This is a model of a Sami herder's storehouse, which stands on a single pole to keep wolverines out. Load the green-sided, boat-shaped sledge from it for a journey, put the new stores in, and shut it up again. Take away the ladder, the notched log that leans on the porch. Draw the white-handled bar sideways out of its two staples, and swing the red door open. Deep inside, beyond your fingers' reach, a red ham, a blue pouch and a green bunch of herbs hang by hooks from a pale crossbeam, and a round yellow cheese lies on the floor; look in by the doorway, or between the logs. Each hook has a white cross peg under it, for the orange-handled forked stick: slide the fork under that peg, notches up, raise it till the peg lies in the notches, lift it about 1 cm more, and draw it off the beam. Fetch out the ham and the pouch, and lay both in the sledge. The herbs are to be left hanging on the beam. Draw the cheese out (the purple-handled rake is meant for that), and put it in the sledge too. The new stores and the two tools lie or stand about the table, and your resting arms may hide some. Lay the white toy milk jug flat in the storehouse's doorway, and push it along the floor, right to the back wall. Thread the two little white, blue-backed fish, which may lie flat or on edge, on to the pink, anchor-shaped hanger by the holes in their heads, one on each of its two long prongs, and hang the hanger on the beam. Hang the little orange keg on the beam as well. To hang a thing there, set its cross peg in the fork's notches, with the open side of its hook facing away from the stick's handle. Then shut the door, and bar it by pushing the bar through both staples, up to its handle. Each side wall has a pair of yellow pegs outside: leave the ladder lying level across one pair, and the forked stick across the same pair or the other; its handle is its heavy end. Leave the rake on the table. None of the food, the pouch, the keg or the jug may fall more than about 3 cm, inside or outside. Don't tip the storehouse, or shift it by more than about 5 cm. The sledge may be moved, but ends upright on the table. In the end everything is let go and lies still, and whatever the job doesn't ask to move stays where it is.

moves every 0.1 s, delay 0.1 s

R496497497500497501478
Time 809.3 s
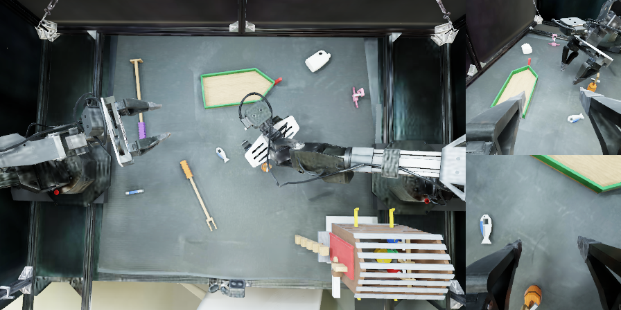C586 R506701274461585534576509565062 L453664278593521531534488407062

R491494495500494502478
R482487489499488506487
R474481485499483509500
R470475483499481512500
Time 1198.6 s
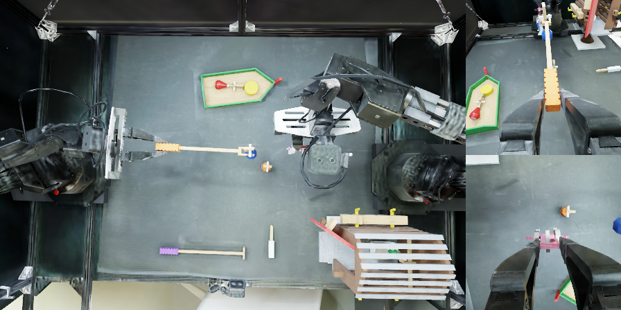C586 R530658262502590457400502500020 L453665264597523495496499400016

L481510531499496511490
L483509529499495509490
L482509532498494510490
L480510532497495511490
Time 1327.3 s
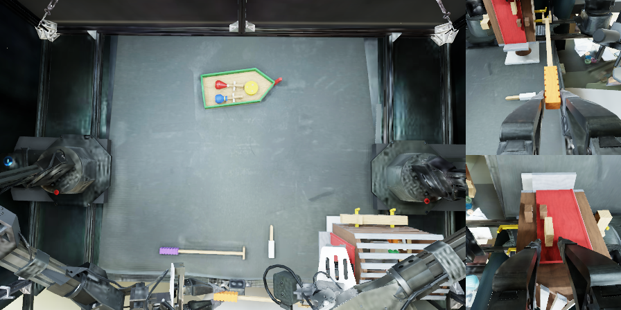C586 R551659197532595499497501600018 L486671180597526497497500400016

R476479509499507501500
R478491509498512500500
R481507507497518499500
R483516505496522498500
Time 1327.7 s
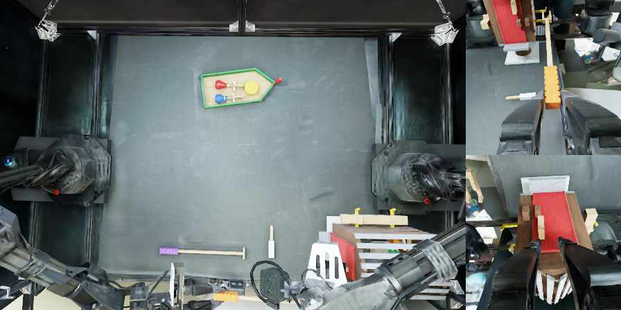C586 R544653199532595497504502600018 L486671180597526497497500400016

R485522504496523497500
R487525505496524496500
R487525505496524497500
R487525505496524497500
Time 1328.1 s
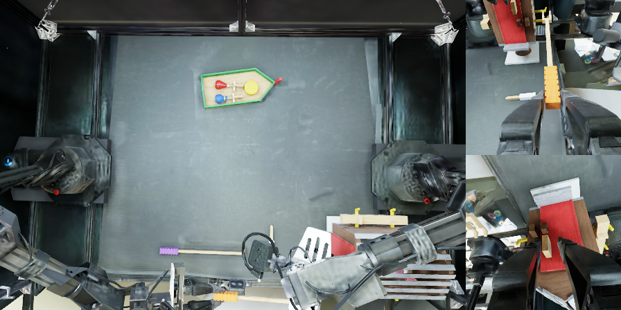C586 R539659200532593485530505595018 L486671180597526497497500400016

R487525505496524497500
R488526504496524496500
R487526505496524496500
R487526505496524496500
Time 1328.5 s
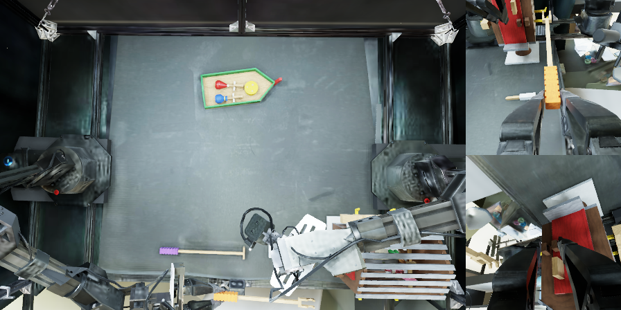C586 R535666201530592475551507586018 L486671180597526497497500400016

R488525505496524497500
R488524505496524497500
R488524505497523497500 L506499499
R488523505497522497500 L513499499
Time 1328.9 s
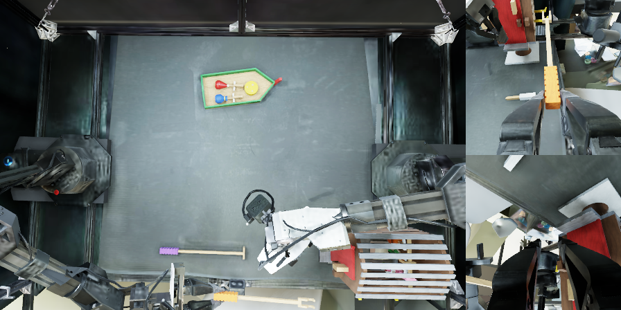C586 R531676202524589463574508567018 L486671180597526497497500400016

R489521504497521497500 L527500499
R490520505496520497500 L538500502
R493515504497514497500 L533500505
R493513504498514498500 L534499504500498500490
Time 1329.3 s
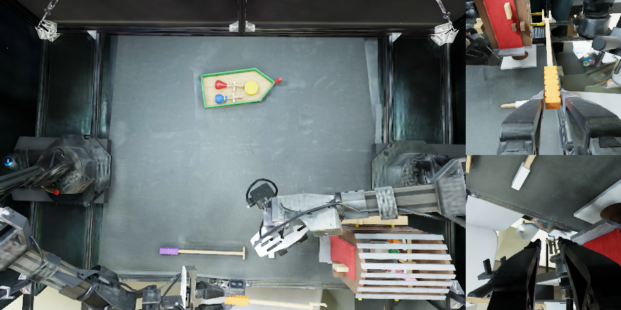C586 R527682203518588455586508550018 L494671178597526496496500400016

R493514503498515497500 L538499502
R494512503498513498500 L532499502
R494512505498513498500 L535499505500498500490
R494513505498513497500 L539498503
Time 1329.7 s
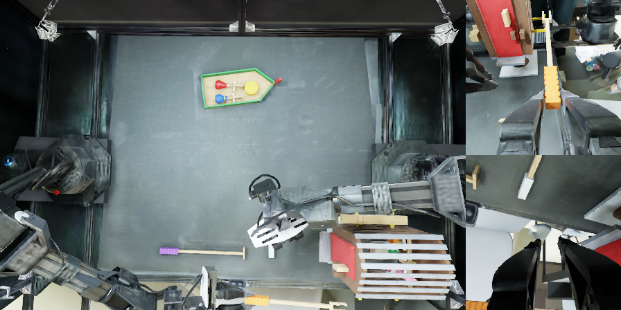C586 R525686204514587452592507539018 L504671178597526497497500400016

R495511504498511498500 L533498503
R495511504498512498500 L535498505499497500490
R494512504498513498500 L539498504
R495510504498511498500 L532498503
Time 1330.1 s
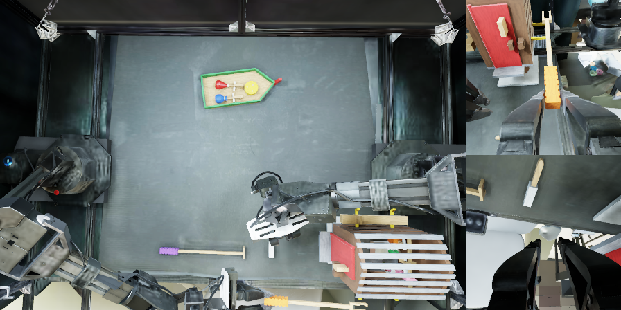C586 R523689204510586449595506530018 L514672178597526498498501400016

R495509504498511498500 L534497505
R495510504498511497500 L539496504
R496509504499510498500 L533495503499498499490
R497509504499509498500 L535495505499497499490
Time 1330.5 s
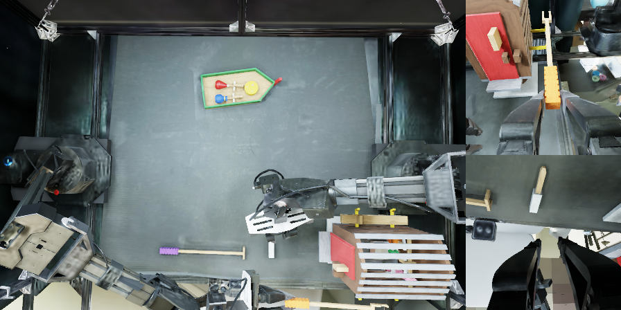C586 R522692204506585447598505520018 L525672177596526499498501400016

R496509504499509498500 L539494504
R496507504499509498500 L532494503
R497507504499509498500 L534493506497498500490
R497507505499508498500 L536493505497498500490
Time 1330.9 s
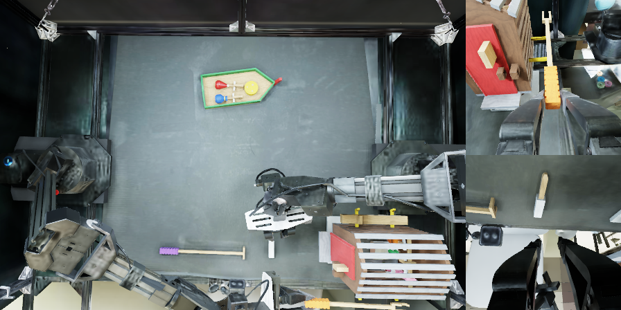C586 R520694205504584446599505514018 L537672176596526500500502400016

R497506504499507498500 L531497502
R497506504499507498500 L527493503
R498506504499507498500 L525492504
R498505504499507498500 L521490504
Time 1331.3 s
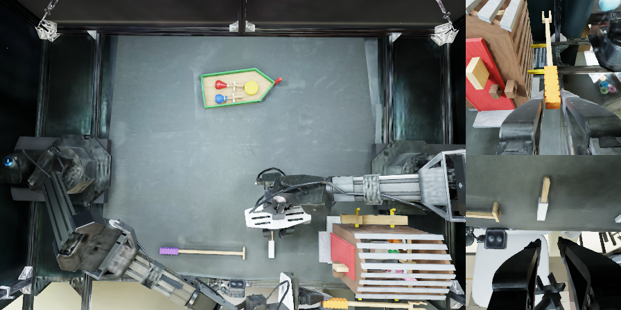C586 R519695205501584445600504509018 L547673176596527502501502400016

R499505504499506499500 L518491506
R499505504499506499500 L516491506
R499504504499505498500 L514491505
R499503504499505498500 L512489506
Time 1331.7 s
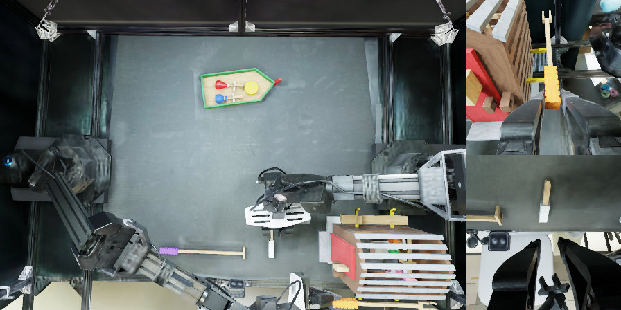C586 R519696205500584445600504505018 L552673176596528501501502400016

R499503504500504499500 L510489506
R499502504500504499500 L511489506
R500503503500504499500 L512489507
R500502503499504499500 L512489507
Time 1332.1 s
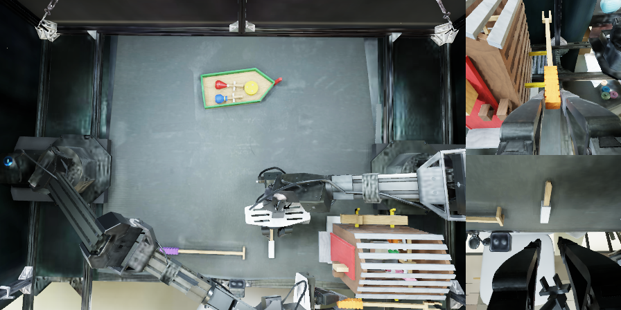C586 R519697205499583445600503504018 L555674176596528501501501400016

R500502503499504499500 L509489506
R500501504500504499500 L506488506
R500502504500504499500 L504488505
R500502504500503499500 L503487505
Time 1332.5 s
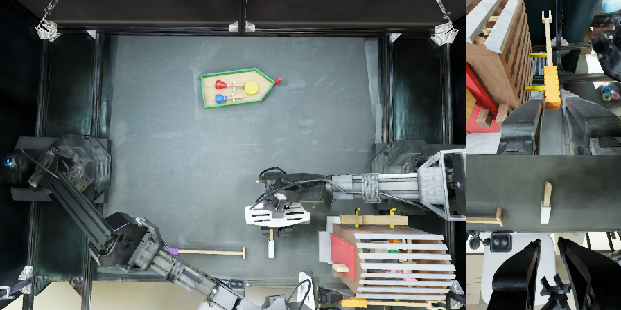C586 R519697205499583445600503503018 L557674177596528502501501400016

R500501504500503499500 L503488505
R500501504500503499500 L503488505
R500501503499503499500 L503488505
R500501503499503499500 L503488505
R499500504500503499500 L503488504
R500501503500503499500 L503488504
R499501504500503499500 L502489504
R499501503500503499500 L502491505
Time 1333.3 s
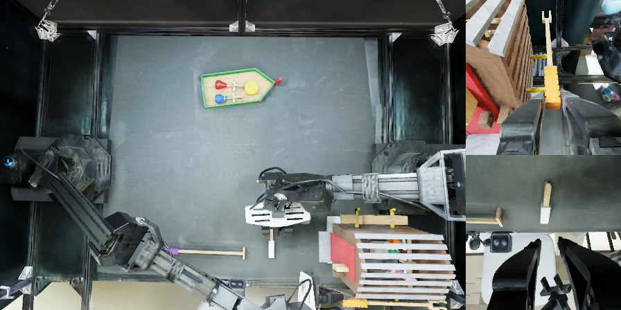C586 R519697205499583445600503503018 L557674177596527502501501400016

R499501503500503499500 L502490505
R499500503499503499500 L502490505
R499501503499503499500 L502490504
R498500504500503499500 L502492504
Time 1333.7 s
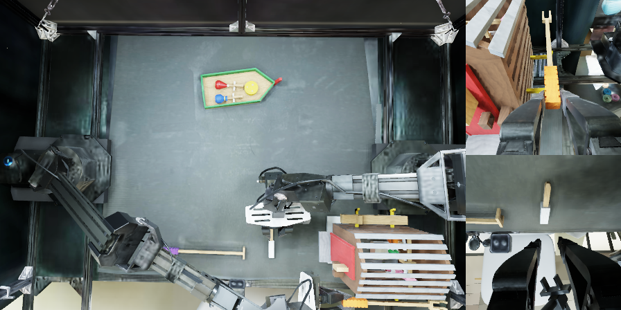C586 R519697205500583445600503503018 L557673177596527502501501400016

R498500503500503499500 L502491505
R498500503500503500500 L502491505
R497500503499503500500 L502490505
R498500503499504500500 L502490503
R498500503500503499500 L502490503
R499501503500503499500 L502491504
R499501503500503499500 L502491504
R498500503500503500500 L502491505
R498500503500503500500 L502490504
R499500503 L503492504
R498500503499503500500 L503493505
R499500502499503499500 L505498506
R499500503500503499500 L506502507
R499501503 L507506507
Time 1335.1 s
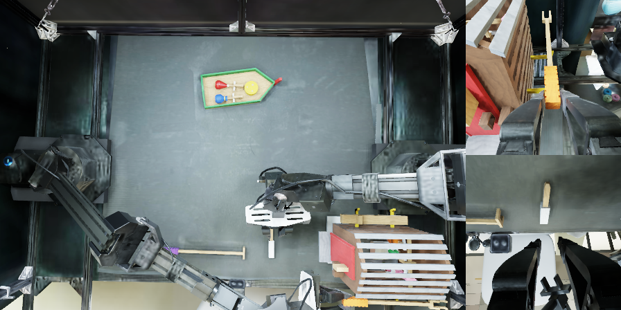C586 R519697206500583445600503503018 L558674177596527502501501400016

R498500503 L508505507
R498500503499503500500 L506501506
R498500503 L505499505
R499500503500503500500 L505498504
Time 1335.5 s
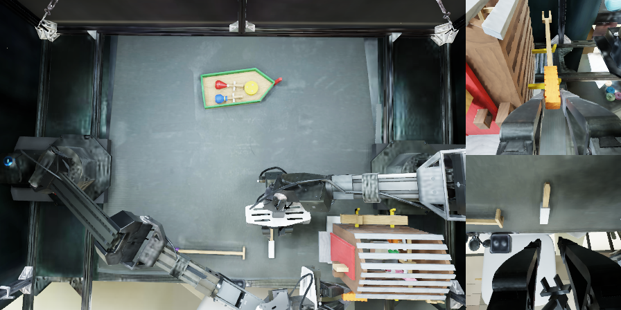C586 R519697206500583445600503503018 L559678178596528502501501400016

R499501503 L504499504
R499501503 L504499504
R499500503 L504498503
R500500503 L505500504
